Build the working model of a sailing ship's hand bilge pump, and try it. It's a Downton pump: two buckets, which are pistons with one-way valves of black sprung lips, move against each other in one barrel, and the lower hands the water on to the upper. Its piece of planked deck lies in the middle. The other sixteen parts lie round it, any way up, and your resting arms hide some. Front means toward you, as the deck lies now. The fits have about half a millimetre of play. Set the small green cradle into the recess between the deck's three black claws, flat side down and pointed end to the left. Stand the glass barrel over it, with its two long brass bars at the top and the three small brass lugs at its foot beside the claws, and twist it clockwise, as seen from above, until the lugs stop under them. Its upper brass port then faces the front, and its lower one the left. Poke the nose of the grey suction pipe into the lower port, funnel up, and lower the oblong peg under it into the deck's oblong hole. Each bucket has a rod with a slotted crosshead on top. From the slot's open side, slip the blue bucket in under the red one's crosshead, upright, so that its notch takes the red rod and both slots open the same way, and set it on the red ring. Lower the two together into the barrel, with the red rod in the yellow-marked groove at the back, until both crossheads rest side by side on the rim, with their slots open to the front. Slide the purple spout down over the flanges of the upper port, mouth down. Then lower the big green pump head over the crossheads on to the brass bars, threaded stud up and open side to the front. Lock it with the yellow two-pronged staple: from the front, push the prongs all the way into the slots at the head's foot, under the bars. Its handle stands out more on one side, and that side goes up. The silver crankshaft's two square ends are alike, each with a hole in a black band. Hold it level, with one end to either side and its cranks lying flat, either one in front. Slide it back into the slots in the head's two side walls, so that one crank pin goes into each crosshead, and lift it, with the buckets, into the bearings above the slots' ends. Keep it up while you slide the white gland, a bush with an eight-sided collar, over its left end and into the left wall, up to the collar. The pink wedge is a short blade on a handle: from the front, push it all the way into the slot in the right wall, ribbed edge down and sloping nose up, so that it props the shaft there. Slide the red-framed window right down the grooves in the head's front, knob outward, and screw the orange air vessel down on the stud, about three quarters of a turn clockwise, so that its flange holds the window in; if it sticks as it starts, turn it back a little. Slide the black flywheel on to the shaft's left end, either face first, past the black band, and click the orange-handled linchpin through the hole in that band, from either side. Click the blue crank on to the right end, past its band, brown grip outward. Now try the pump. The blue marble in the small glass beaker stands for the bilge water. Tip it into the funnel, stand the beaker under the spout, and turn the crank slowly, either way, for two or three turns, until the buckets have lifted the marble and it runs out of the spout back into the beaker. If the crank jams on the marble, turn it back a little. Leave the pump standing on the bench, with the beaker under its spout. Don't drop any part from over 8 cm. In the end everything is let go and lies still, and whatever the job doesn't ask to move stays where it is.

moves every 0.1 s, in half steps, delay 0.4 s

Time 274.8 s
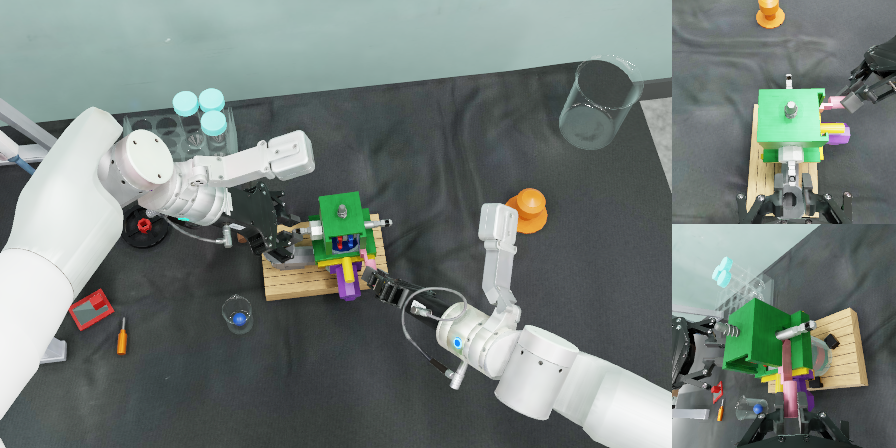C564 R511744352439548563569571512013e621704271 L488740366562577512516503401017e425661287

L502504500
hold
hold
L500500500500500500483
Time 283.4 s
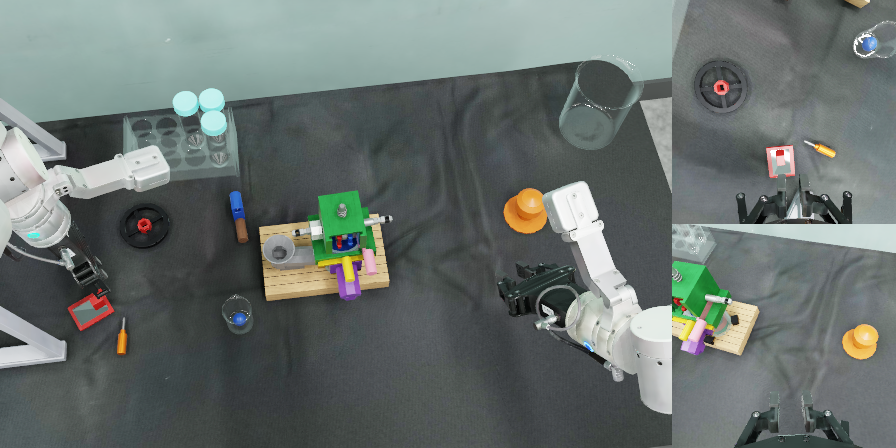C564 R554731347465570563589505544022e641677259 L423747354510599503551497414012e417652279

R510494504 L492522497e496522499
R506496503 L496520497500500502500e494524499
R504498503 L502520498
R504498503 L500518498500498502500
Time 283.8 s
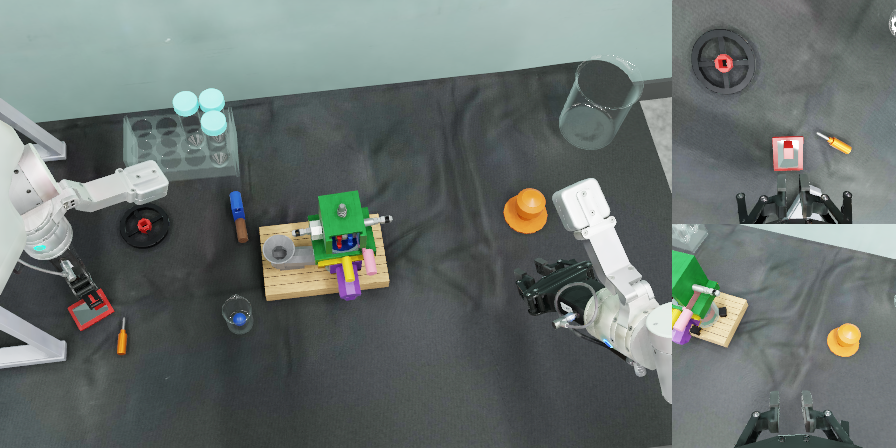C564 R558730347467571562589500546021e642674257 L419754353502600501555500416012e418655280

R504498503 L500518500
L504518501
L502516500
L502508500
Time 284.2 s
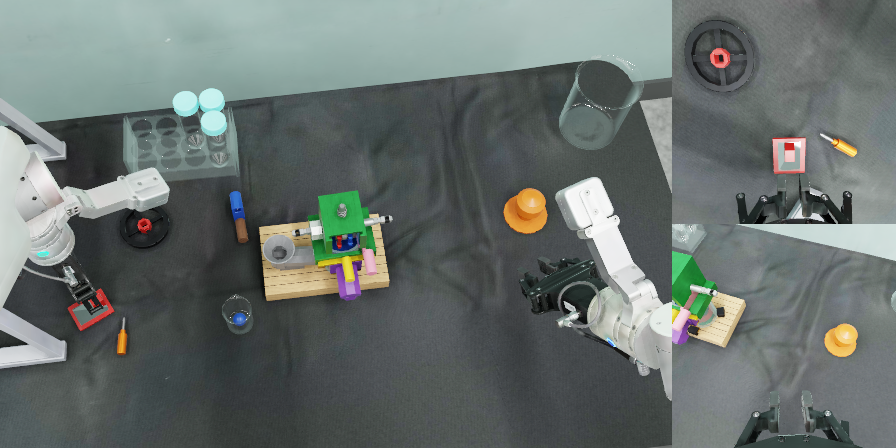C564 R559730347467571563589500546021e642674257 L418757352500600501556501417012e417658281

L504504501
hold
hold
hold
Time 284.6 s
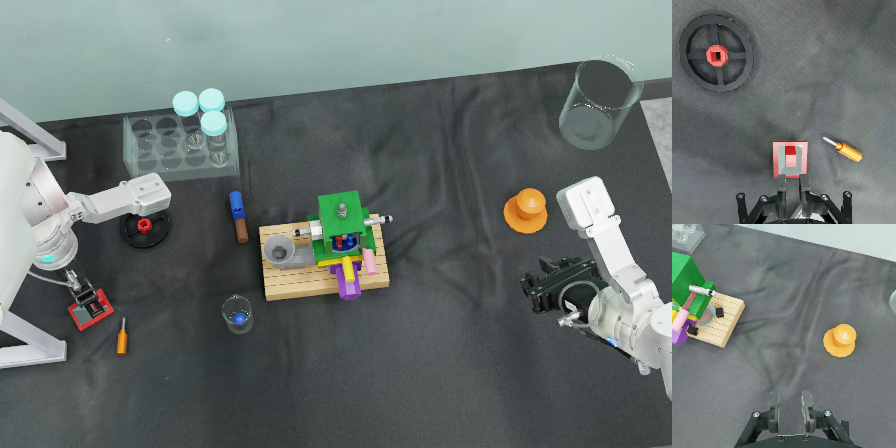C564 R559730347468571563589500546021e642674257 L418760352500600501556501417012e418659281

hold
hold
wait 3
L498514502500500502509
L496526501498500502509
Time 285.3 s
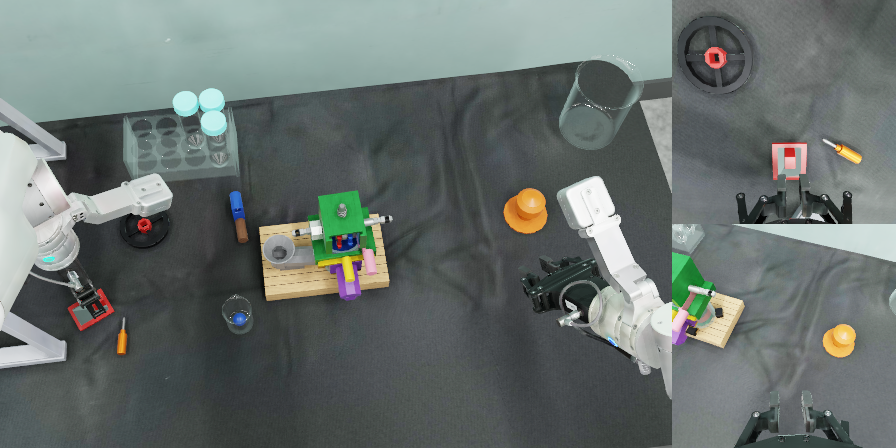C564 R559730347468571563589500546021e642674257 L419760352500600501556501417012e418660282

L498522498498500502506
L498518498
L498518500
L500520498
L500512498
L500510500
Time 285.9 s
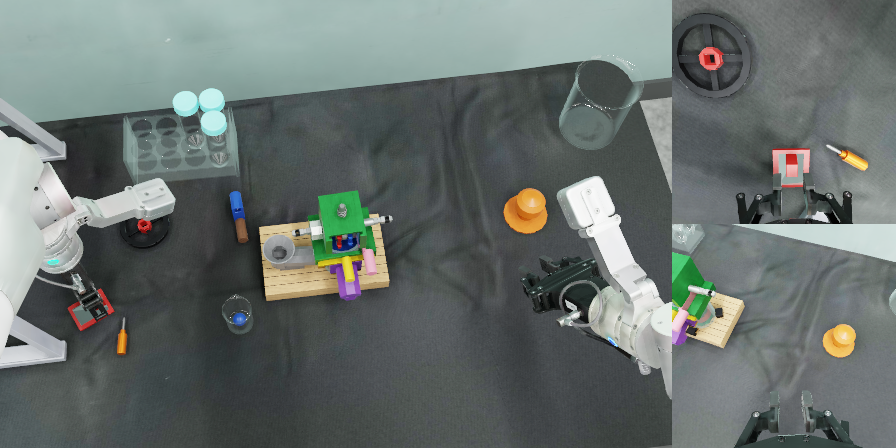C564 R559730347468571563589500546021e642674257 L418764353499600500556501417020e419662283

L500512502
L500516500
L498514498
L498508500
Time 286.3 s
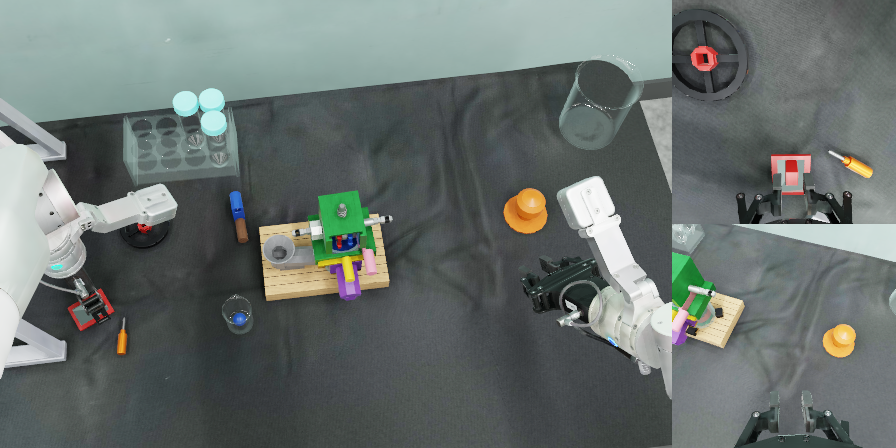C564 R559730347468571563589500546021e642674257 L418767352499600500556501417020e420664283

hold
hold
hold
hold
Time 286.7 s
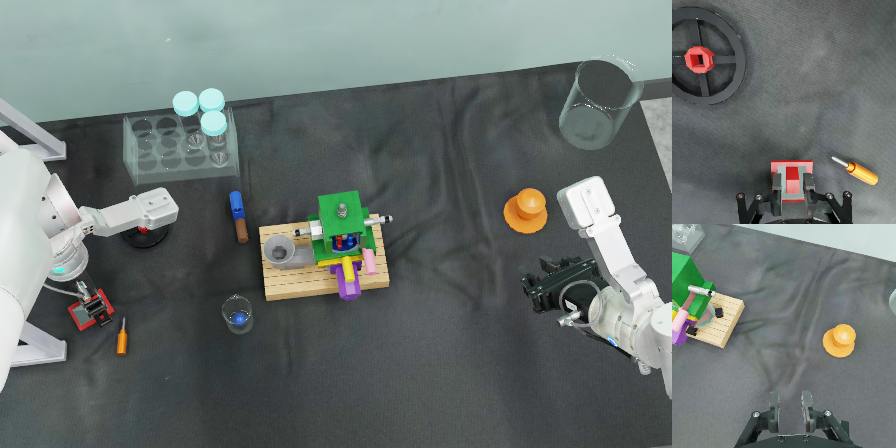C564 R559730347468571563589500546021e642674257 L418769352499600500556501417020e421665283

L500498498500500500480
L500500498500500500480
L500498500500500500489
L498498502500500500489
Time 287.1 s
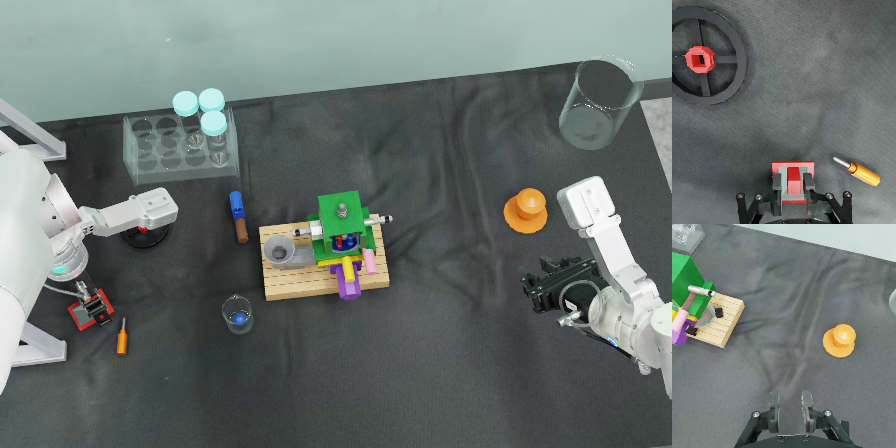C564 R559730347468571563589500546021e642674257 L418769353499600500556501417020e421665284

L498498502500500500489
hold
hold
L502488500
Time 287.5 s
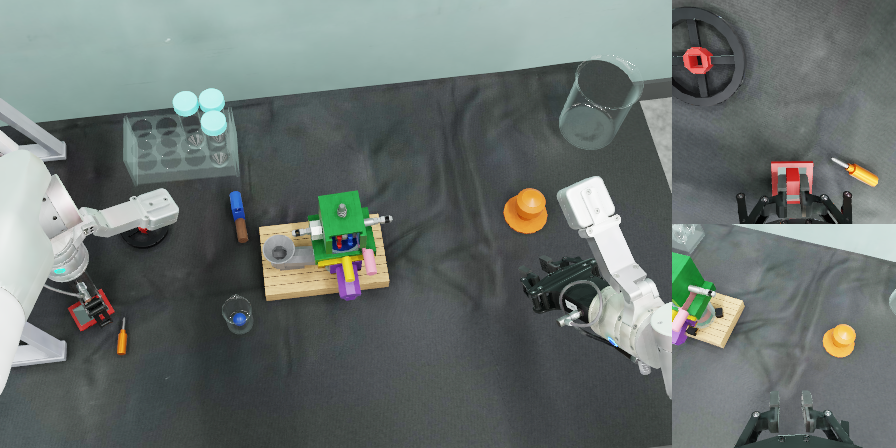C564 R559730347468571563589500546021e642674257 L418769352499600500556500417011e421665284

L500474500
L498468500
L496470499
L496484497
L496494497
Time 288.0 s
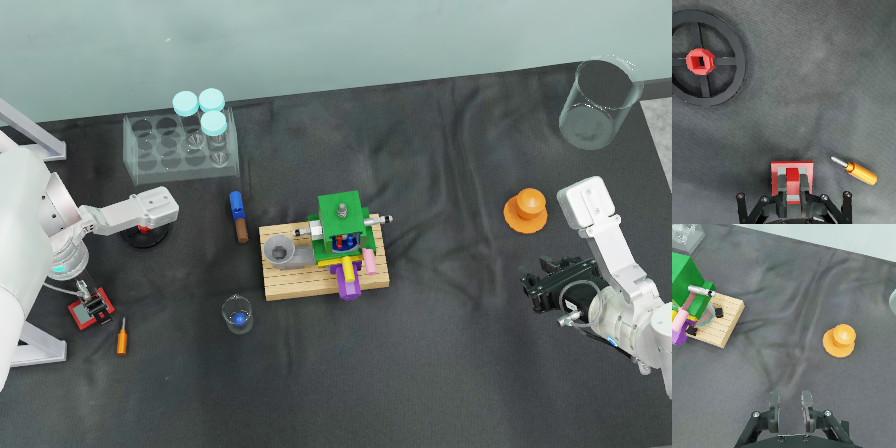C564 R559730347468571563589500546021e642674257 L419767353499600500555500417011e420664283

L495500495
L496500497
L496500499
L496500499
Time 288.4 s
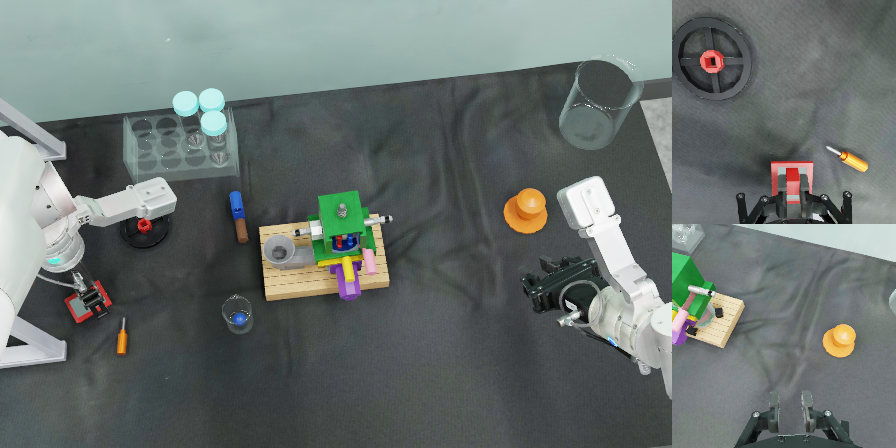C564 R559730347468571563589500546021e642674257 L419763353499600500555500417011e419661283

hold
hold
hold
hold
L504476501508494501490
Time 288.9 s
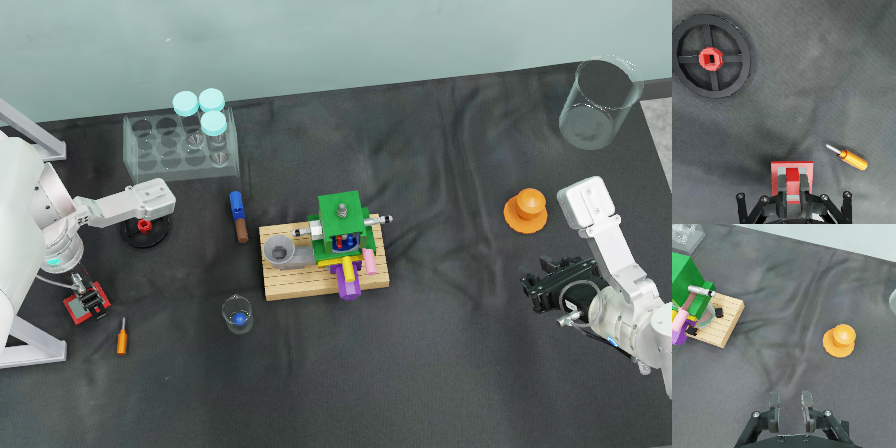C564 R559730347468571563589500546021e642674257 L418763352499600500555500417011e418660282

L510452500518488503490
L530430503528486501490
L546426502533484499490
L557430500535486498490
L561434500537488498490
L561440498537488496490
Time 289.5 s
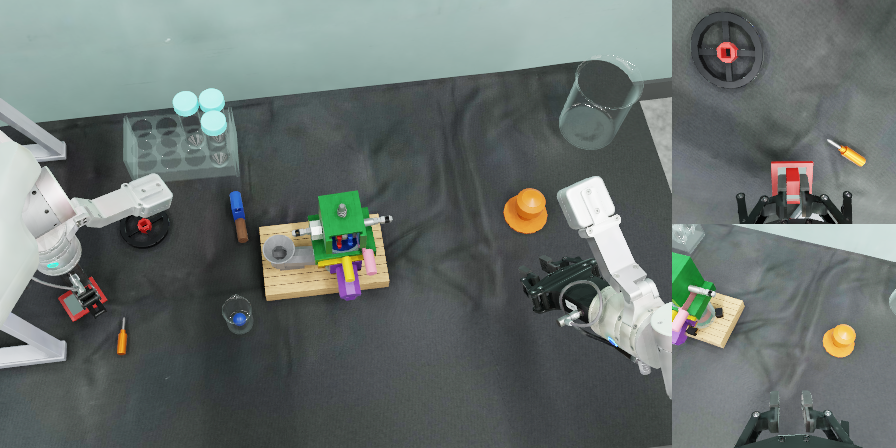C564 R559730347468571563589500546021e642674257 L419756353495599511562512422011e413657276

L563446497535488496490
L561454496535490496490e478514464
L565456497536492494490e484510473
L563456497536490494490
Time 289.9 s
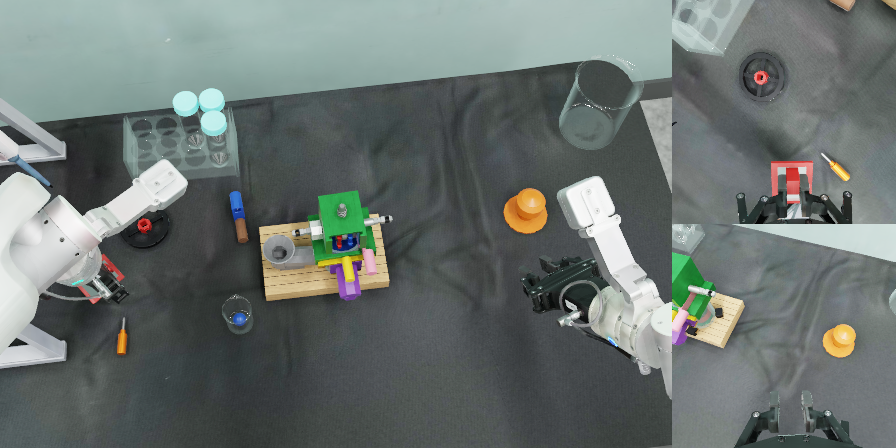C564 R559730347468571563589500546021e642674257 L430742354492593536570531435011e403656264

L565456499536490492490
L569460498536492490490
L569462498536492490490
L572466496533492487490
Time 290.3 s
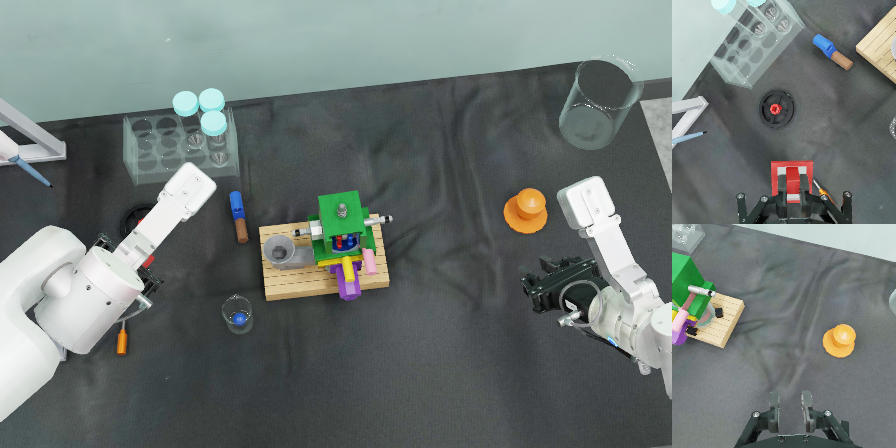C564 R559730347468571563589500546021e642674257 L441732354490581558576544452011e400659258

L576470497531492485490
L551482497520496491490
L554486495516496491490e517506529
L560474502525492486490e525510541
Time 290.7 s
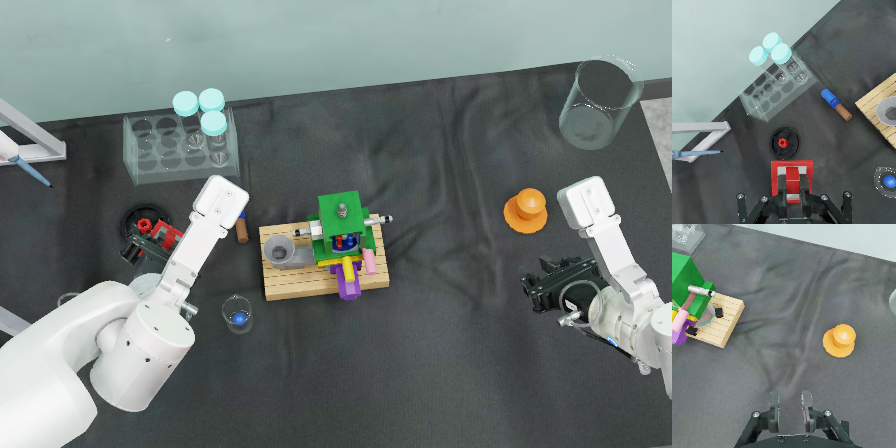C564 R559730347468571563589500546021e642674257 L453723355490563577582549471011e400663258

L557482500518496489490
L555488497516494487490
L563482501521490481490
L561486500517496485490
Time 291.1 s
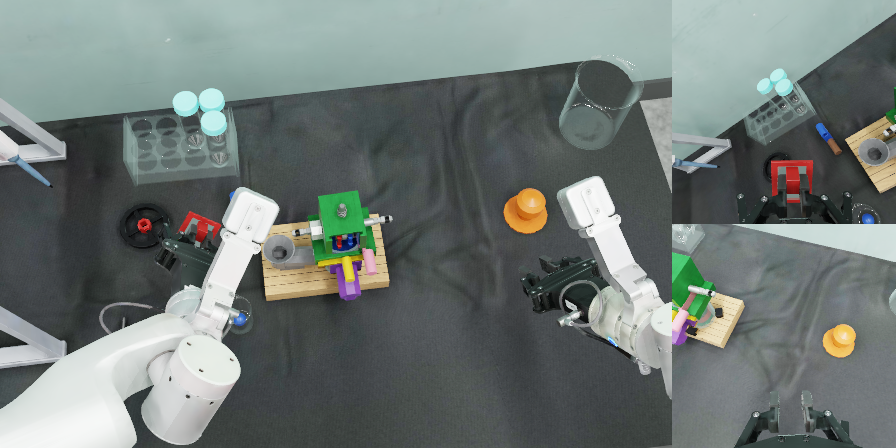C564 R559730347468571563589500546021e642674257 L464718356489549586587546484011e403666264

L561490500515494484490
L562486506520496479490
L551494501513496486490
L523502498505492495490e552744420
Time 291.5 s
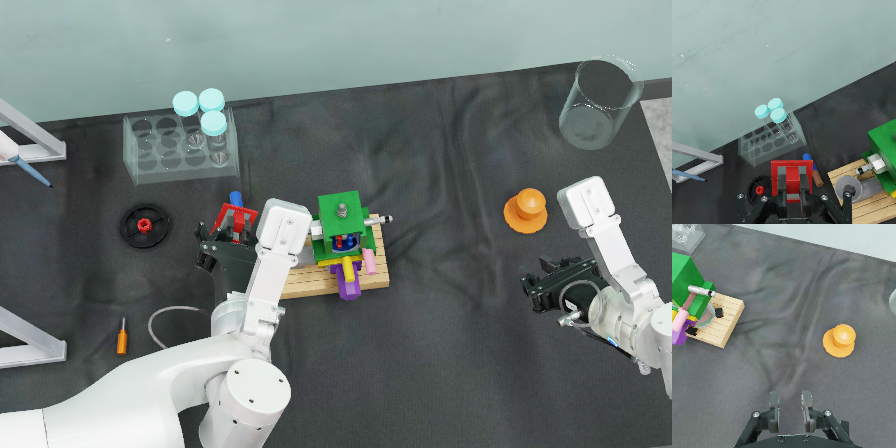C564 R559730347468571563589500546021e642674257 L475715356490539592592539494011e409670272

L538496502514486488490e591790404
L540514501517476472490e622774405
L510528500510472475490e608698415
L523544498509476473490e598626440
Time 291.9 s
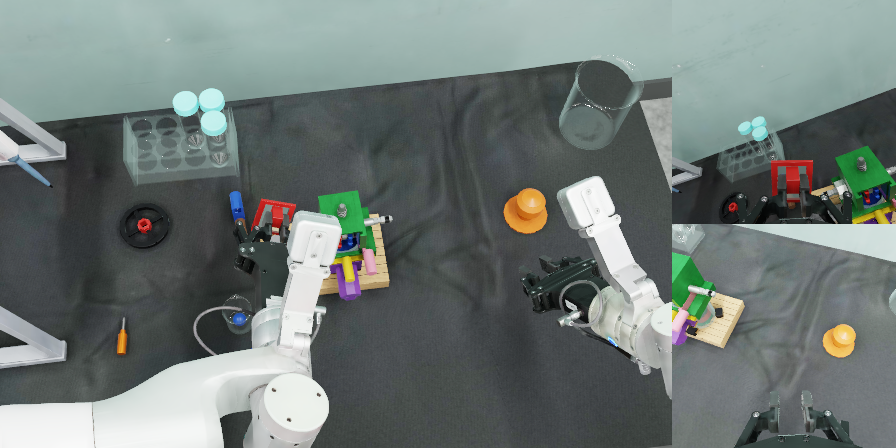C564 R559730347468571563589500546021e642674257 L486710357494528596594533496011e417683274

L547538500517488472490
L544522501513496484490
L532528501512498490490e541534473
L526524502518498487490e541540462
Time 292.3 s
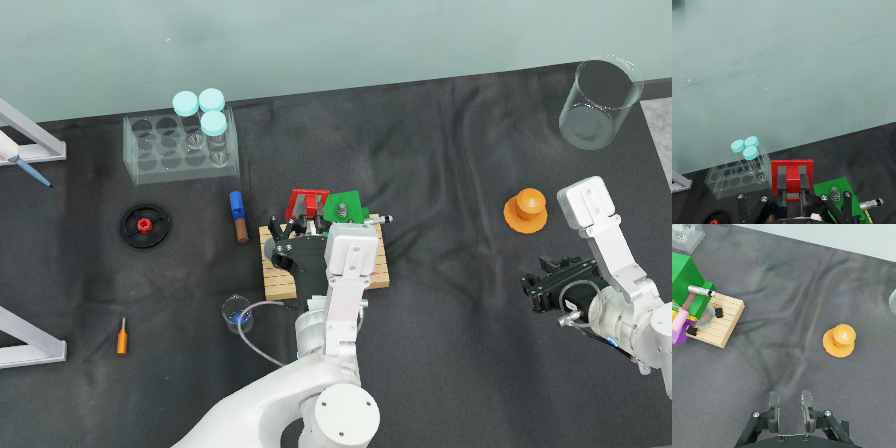C564 R559730347468571563589500546021e642674257 L494710358485517597597519512011e431714265

L523542498513498486490
L512528500510498491490
L508524501505498497490e523522471
L504522501503500496490e524526464
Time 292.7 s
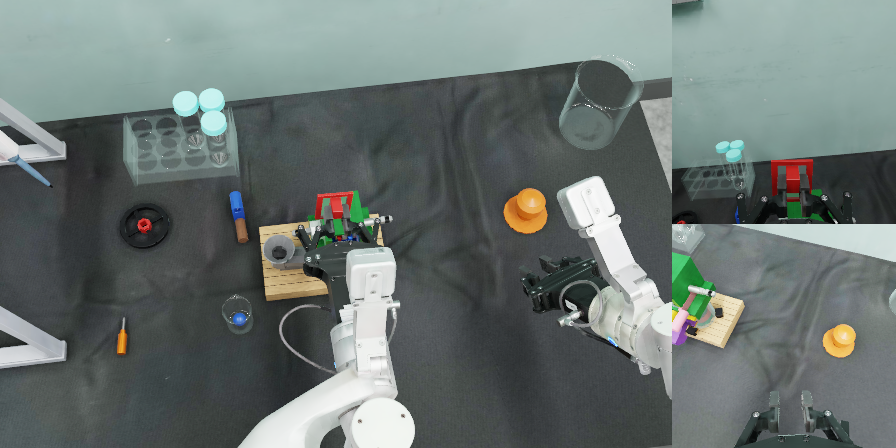C564 R559730347468571563589500546021e642674257 L502714359485505599599507515011e441722261

L498526498
L494520499500498498490
L498516500e517514474
L500518500502500498490e521518469
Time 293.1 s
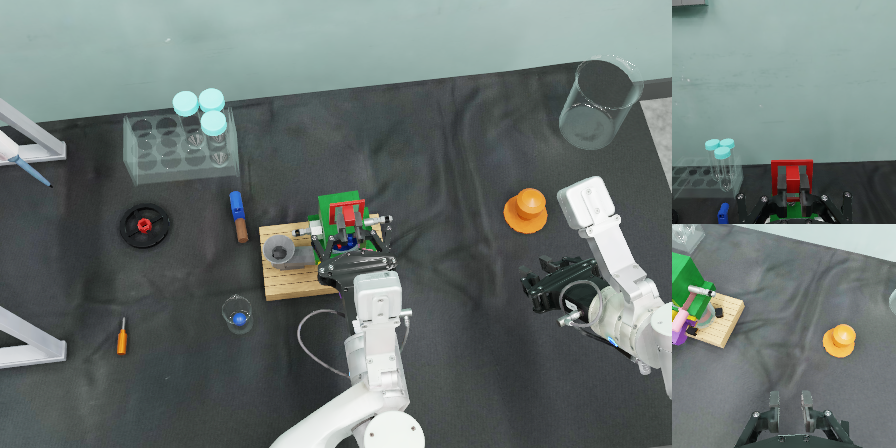C564 R559730347468571563589500546021e642674257 L504718359485500599599502515011e446726256

L496522497
L496512499
hold
hold
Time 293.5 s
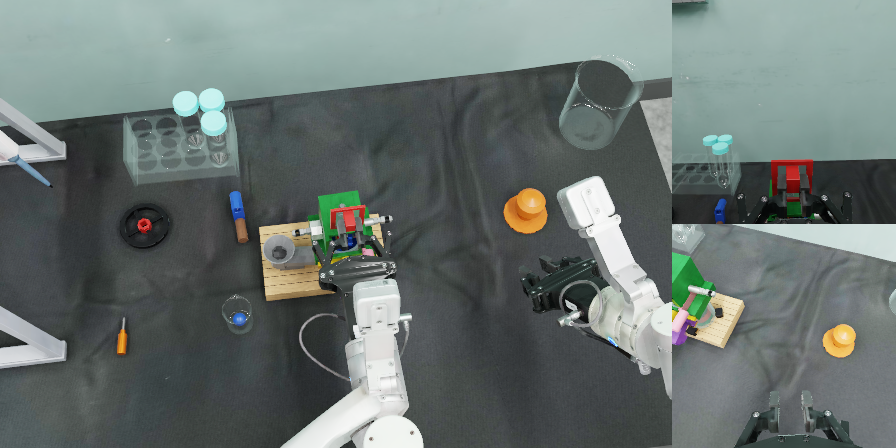C564 R559730347468571563589500546021e642674257 L504721359485499599599501515011e448729252

hold
hold
hold
hold
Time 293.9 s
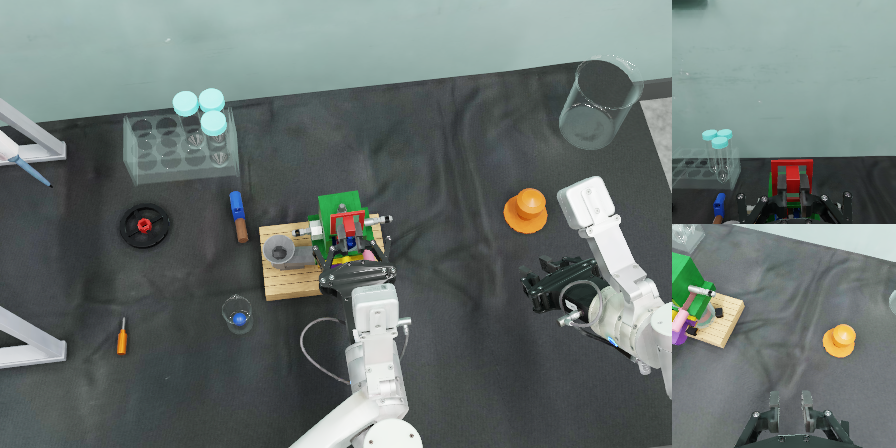C564 R559730347468571563589500546021e642674257 L504723359484499599599500516011e449730249

hold
L500504500
L500510498
L500512498
L500512498e515510482
L502510498e517510481
L498514500
L498508500
L500506500
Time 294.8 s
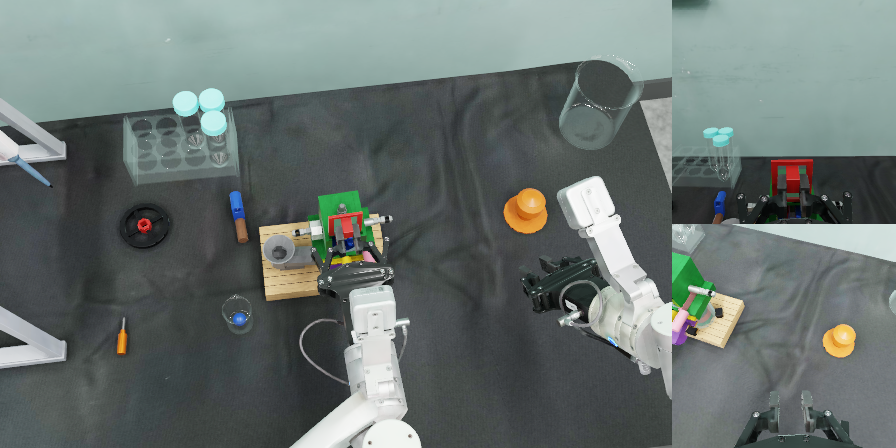C564 R559730347468571563589500546021e642674257 L504724359485498599599500515011e450730248

L500506500
L500506500e512506490
L500504500e512506490
L500506500
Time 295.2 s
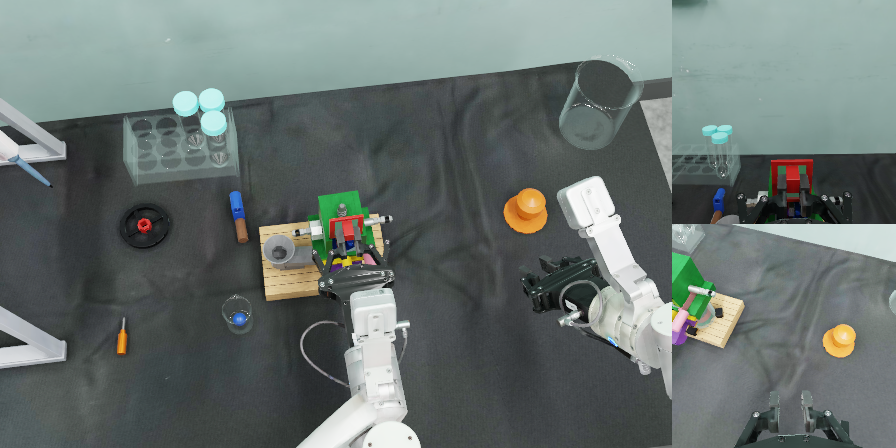C564 R559730347468571563589500546021e642674257 L504726359484499599599500516011e451732246

hold
hold
hold
hold
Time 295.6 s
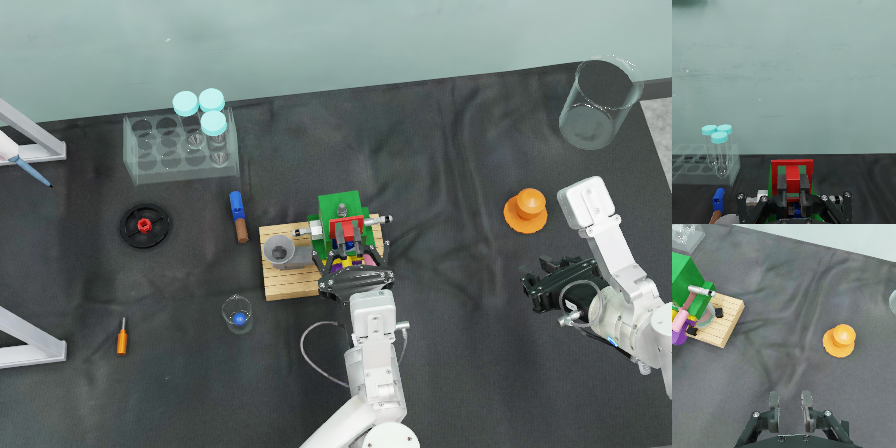C564 R559730347468571563589500546021e642674257 L504726359484499599599500516011e452732245

L500506500
L500510500
L500512500
L500514500
L500516500
L500516498
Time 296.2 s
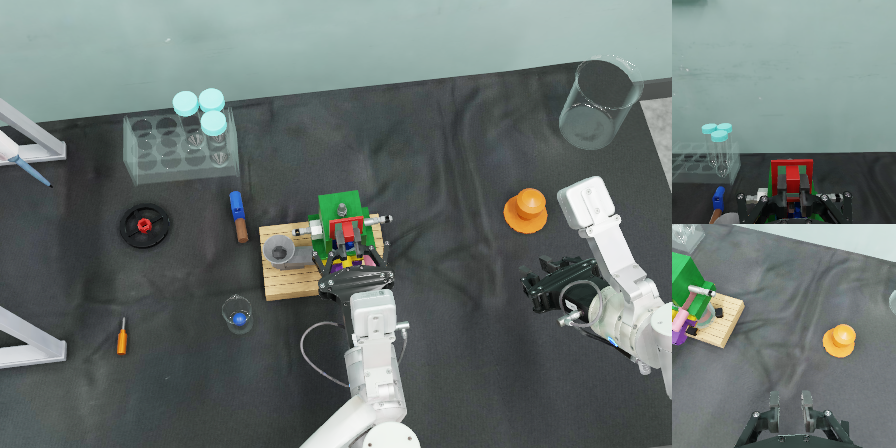C564 R559730347468571563589500546021e642674257 L504727359484500599599500516011e452732245

L500514498
L500516500
L500516500
L500518500
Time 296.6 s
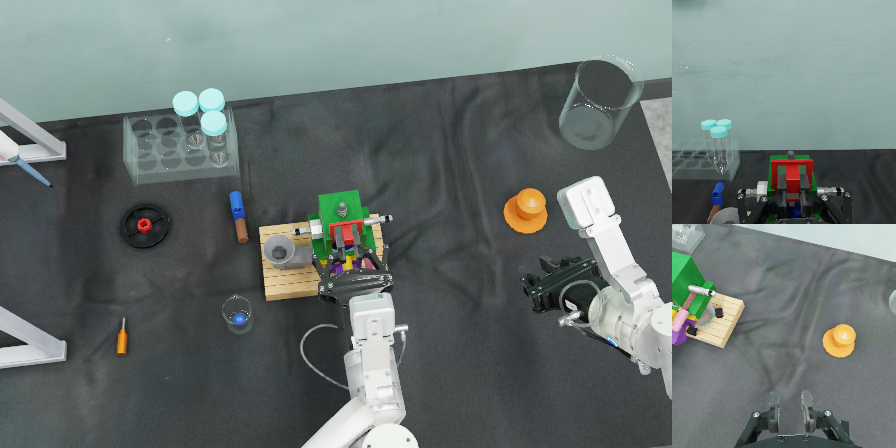C564 R559730347468571563589500546021e642674257 L504730359484499599599500516011e452732244

L500522498
L500522498
L500518500
L500516500
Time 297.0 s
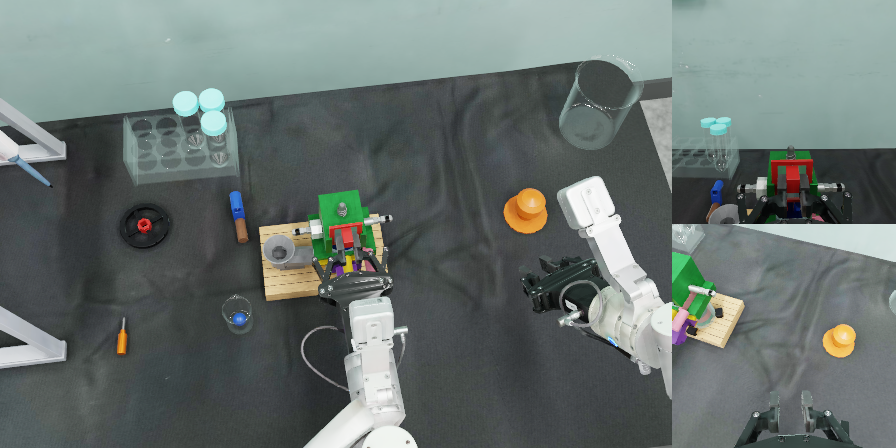C564 R559730347468571563589500546021e642674257 L504732359484499599599500516011e453732244

L500514498
L500514498
L500512500
L500510500
